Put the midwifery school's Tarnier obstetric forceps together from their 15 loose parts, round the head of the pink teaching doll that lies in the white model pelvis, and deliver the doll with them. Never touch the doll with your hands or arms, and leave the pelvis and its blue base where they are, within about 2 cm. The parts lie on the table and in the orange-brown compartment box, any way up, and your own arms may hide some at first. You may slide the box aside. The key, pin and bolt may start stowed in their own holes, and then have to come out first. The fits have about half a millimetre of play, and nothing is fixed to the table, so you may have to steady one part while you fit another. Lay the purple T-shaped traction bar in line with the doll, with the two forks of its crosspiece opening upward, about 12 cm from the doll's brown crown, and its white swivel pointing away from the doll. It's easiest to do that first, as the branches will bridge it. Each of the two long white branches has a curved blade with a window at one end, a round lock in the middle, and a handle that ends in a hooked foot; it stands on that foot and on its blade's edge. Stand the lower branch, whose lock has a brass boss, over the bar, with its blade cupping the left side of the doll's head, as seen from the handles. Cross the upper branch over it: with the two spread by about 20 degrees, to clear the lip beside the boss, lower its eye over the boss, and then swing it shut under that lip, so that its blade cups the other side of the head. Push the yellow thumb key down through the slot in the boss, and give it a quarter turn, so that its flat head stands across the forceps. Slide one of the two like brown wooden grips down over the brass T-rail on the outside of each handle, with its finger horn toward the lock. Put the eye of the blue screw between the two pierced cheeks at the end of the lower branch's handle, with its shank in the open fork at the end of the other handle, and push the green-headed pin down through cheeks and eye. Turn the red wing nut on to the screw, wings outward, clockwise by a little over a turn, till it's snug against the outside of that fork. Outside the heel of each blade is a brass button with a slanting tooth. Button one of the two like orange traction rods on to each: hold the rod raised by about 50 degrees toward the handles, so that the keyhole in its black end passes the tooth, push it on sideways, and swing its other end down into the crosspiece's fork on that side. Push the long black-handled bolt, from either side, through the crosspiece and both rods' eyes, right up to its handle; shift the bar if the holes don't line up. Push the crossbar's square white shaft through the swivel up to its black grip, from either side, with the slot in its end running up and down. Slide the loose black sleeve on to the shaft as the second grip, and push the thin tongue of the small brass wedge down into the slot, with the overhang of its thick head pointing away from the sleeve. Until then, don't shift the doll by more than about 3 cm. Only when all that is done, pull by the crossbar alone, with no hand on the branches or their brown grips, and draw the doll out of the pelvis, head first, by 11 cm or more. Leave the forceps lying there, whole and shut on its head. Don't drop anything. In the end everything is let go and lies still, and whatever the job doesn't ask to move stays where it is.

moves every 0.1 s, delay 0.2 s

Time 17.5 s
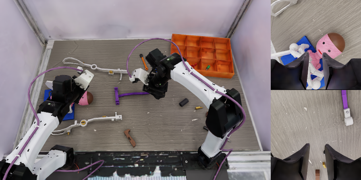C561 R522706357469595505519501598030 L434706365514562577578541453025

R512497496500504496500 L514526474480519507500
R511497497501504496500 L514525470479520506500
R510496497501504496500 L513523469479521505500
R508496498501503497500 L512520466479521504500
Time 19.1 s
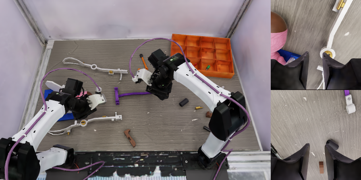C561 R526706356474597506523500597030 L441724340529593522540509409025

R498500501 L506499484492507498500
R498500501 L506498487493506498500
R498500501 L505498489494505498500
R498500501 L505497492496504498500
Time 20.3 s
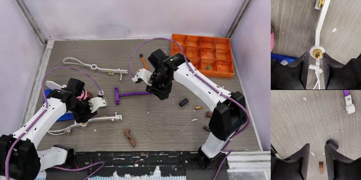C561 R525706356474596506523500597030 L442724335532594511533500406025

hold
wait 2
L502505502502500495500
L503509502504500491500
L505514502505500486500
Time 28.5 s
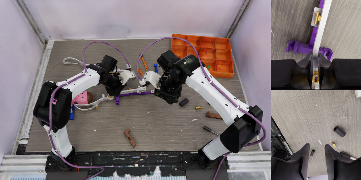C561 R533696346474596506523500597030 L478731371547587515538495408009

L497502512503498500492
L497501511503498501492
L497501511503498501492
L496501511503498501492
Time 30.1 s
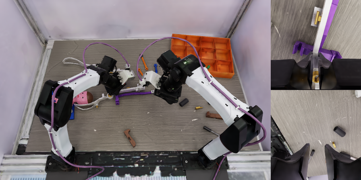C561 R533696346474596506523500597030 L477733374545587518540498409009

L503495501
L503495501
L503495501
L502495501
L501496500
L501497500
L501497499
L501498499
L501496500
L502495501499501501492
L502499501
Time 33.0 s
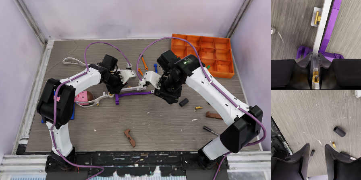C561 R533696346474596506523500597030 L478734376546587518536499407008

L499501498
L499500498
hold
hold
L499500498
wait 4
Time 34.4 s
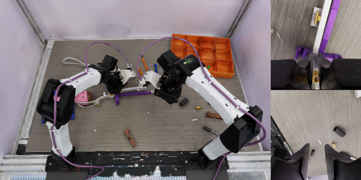C561 R533696346474596506523500597030 L478734376547587517537498407009

L498500500
L498501500
L498500500
L498500501
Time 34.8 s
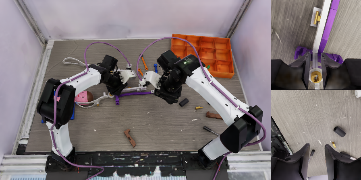C561 R533696346474596506523500597030 L479734376547587516537498407020

L498500501
L497498501
L496495500
L492488500
L489480499
L484465510504503502500
L480451522506506503500
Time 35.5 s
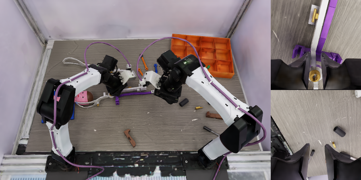C561 R533696346474596506523500597030 L478734374546587515537496407020

L479455536509510505500
L478467543510513506500
L476487541507515508500
L480505526502512509500
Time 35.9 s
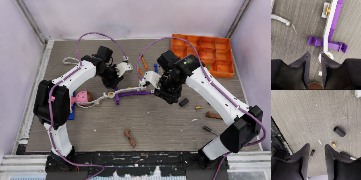C561 R533696346474596506523500597030 L473719383546586521532505405020

L478513526501513509500
L476512528503514509500
L475507538506515508500
L478506534506512507500
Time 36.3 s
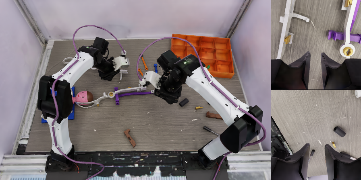C561 R533696346474596506523500597030 L467720391542589517520509402020

L479508527505511507500
L482508521503511506500
L484508521503510506500
L483508520503508505500
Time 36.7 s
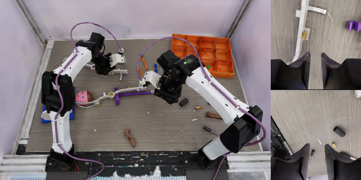C561 R533696346474596506523500597030 L462722399540590517511514402020

L484508516502507505500
L487507513502506504500
L489505514502505504500
L489506513502505503500
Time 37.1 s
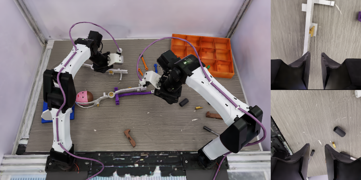C561 R533696346474596506523500597030 L458723404539591516503516401020

L489506513502504503500
L488506513502504503500
L490505511501503503500
L493504509501502503500
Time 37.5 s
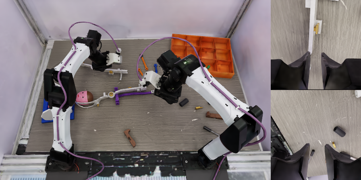C561 R533696346474596506523500597030 L457724406538591516499518402020

L494504506
L495504505
L495504505
L495504505
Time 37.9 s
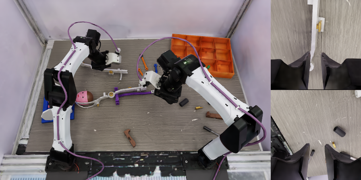C561 R533696346474596506523500597030 L456724407538591516497519402020

L496504504
L496503503
L497501502
hold
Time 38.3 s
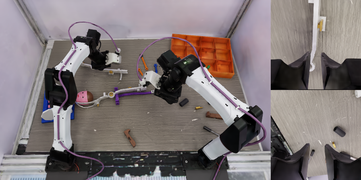C561 R533696346474596506523500597030 L455725408536592516496519402020

hold
hold
hold
hold
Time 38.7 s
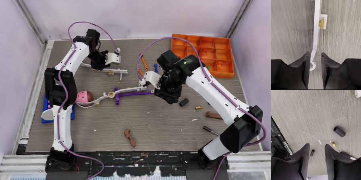C561 R533696346474596506523500597030 L454725408536592516496519402020

L503508501500500499508
L504514503500499499508
L505516504501499499506
L506520503
L507520502
L508518502
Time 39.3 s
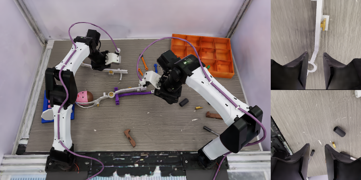C561 R533696346474596506523500597030 L454727409536592517496520402027

L509517502
L508514500
L508514499
L508514499
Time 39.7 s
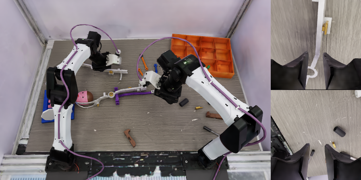C561 R533696346474596506523500597030 L455730411536592518497520402027

L508515498
L508514497
L507512496
L508509497
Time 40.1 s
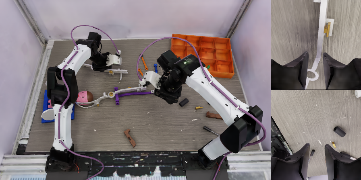C561 R533696346474596506523500597030 L455732411536591518497521402027

L508508496
L507508496
L507508496
L507507496
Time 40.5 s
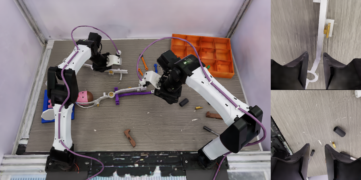C561 R533696346474596506523500597030 L455733411536591518498521402027

L505504498
L503502500
hold
hold
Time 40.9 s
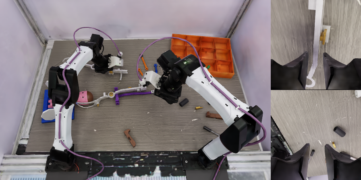C561 R533696346474596506523500597030 L457734410536591518497520402027

hold
hold
L499500499499500501472
L499500499499500501472
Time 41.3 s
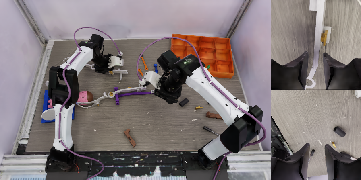C561 R533696346474596506523500597030 L457734410536591518498520402027

L499500500499500500483
L499496499499500500492
L500496499499500500492
L500496499499500500492
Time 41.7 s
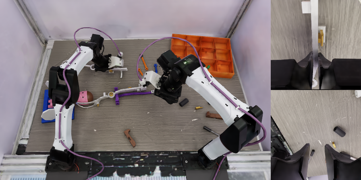C561 R533696346474596506523500597030 L457734411536592518497520402008

L500496498
L499497499
L499497499
L500496499
L500497499
L500497499
L500497500
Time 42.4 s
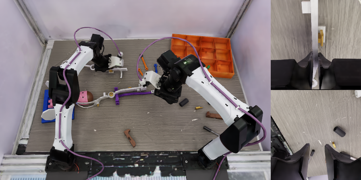C561 R533696346474596506523500597030 L457734410535592517497519402008

L501497501
L502497501
L501497501
L501497501
L501497502
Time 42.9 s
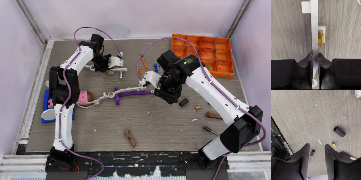C561 R533696346474596506523500597030 L457734410535592516497518402008

L502497502
L502497501
L501497502
L501497502
L501497502
L502497501
L501497501
L501497502
L501497502
L501497501
L501498501
L500498501
L501498501
R500500500500500500540 L500495501
R500500500500500500540 L500493501
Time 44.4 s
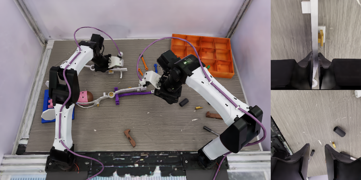C561 R533696346474596506523500597030 L457734410535592516497519402008

R500500500500500500540 L501480499
R500500500500500500521 L502469498
R500495500500500500516 L503457493
R500491500500500500506 L503450489499501500492
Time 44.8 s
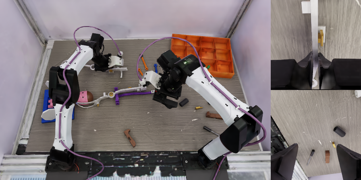C561 R533696346474596506523500597083 L457732410536592517497519402008

R500486500 L504447483
R501490498 L504457483
R498484500496505501500 L504450475497501501492
R495478502492509503500 L505444467496501502492
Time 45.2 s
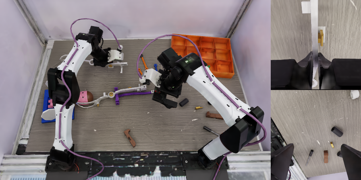C561 R532691347472595509523498597088 L458719410537591517497520402008

R492480506491513506500 L510446461495502502492
R492488505489516507500 L515454455495503502492
R493498501487516507500 L517466450493504503492
R491501502487516507500 L520485451492504504492
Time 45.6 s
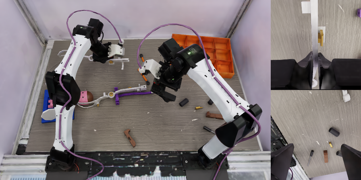C561 R529684351467594510532501595088 L462705403537592515495518402008

R489500505488516508500 L522502455492504505492
R488499506488516508500 L523514458492504505492
R490500504490512506500 L514514471494502505492
R490500505490511507500 L513517478497502504492
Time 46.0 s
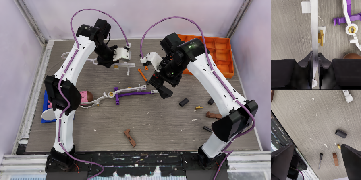C561 R528684354463592507543511589088 L470701391537593507489512401008

R490500505490512507500 L512519480499501504492
R489498508490514508500 L513525474498502504492
R491499506491511507500 L511518480500502504492
R491499507491511507500 L511518481501502504492
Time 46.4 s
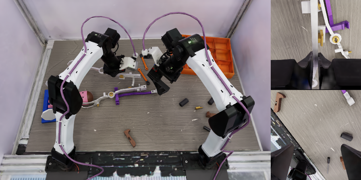C561 R525683357457590506554520582088 L476709380534594497485502401008

R490499508490511508500 L509520480502502504492
R489498512490513509500 L508526474500502505492
R490499508491511507500 L504520479501501504492
R490498510490512508500 L504522482501502504492
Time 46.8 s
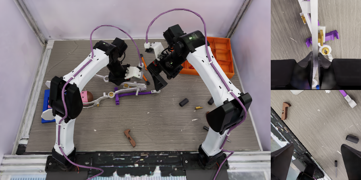C561 R523682361452588505560529574088 L481716372532594493481499402008

R488496513490513510500 L502526483502501504492
R489496515490513510500 L500526484502501504492
R490497518488516511500 L498527488502500504492
R488496520486517513500 L498526496503500503492
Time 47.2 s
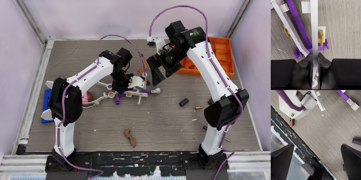C561 R522681365447584505566538564088 L483723365530595489479496402008

R487496523485519515500 L496517502504499502492
R486497525483519515500 L494510503504499503492
R485500523482519515500 L494505502503500503492
R484501522481519515500 L493504500502500504492
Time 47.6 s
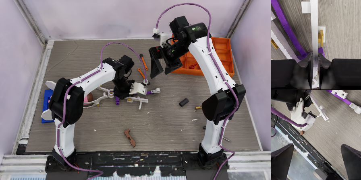C561 R521680372439579506572552547088 L484729364531595490478497402008

R484506518480518515500 L492504499502500504492
R484508517479518514500 L491504498501500504492
R484514514477517513500 L492504498501500504492
R483520511475516512500 L495501499
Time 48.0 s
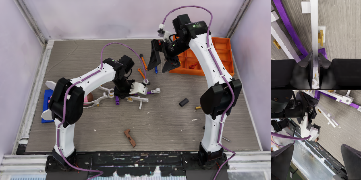C561 R518681378431572506571566524088 L484730364530595491479498402008

R483526508474516511500 L497499500
R483528506474515510500 L499498499
R480532507474514511500 L500499499
R478534510475513513500
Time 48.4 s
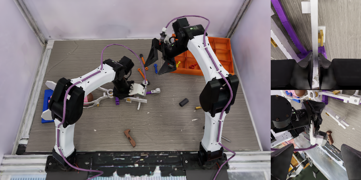C561 R515686381427568502568573501088 L482730364528596492479498402008

R474535518481508516500
R470532524489503518500
R470525527496499518500
R469519526504494519500
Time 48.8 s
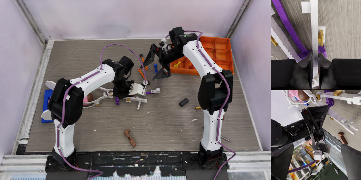C561 R509698385420559497558578476088 L482730364528596493479499402008

R470513527510491519500
R468507527517488520500
R467505525520486520500
R465510520522484520500
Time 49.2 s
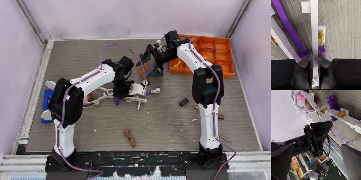C561 R503706395412548497547586481088 L482730364528596493479499402008

R464514516522484518500
R471513508517487514500
R474513502512490511500
R476510498508493508500
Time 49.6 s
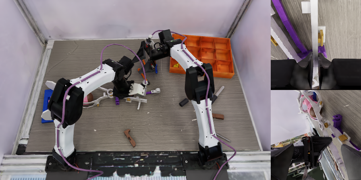C561 R494711402407536494536593502088 L482730364528596493479499402008

R477509499507494507500
R478511497505495506500
R480513496502495505500
R483512495501496504500
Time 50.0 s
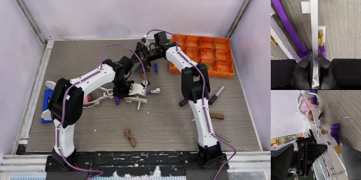C561 R490713403405532493531594511088 L482730364528596493479499402008

R485512494500496503500
R486510494499497503500
R486511494499496503500
R486512494499496503500
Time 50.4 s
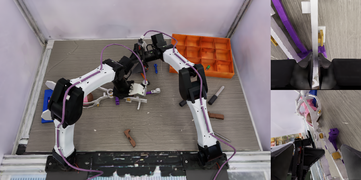C561 R487715404405530493529595514088 L482730364528596493479499402008

R488512493499496502500
R489507493499497502500
R491502494499497502500
R491500494500497503500
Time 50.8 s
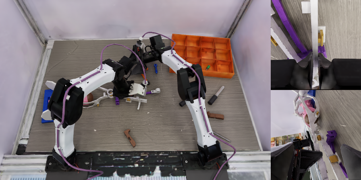C561 R486718404405530493529595513088 L482730364528596492479498402008

R492501493499497502500
R492501493499497502500
R493501493499497502500
R495502495
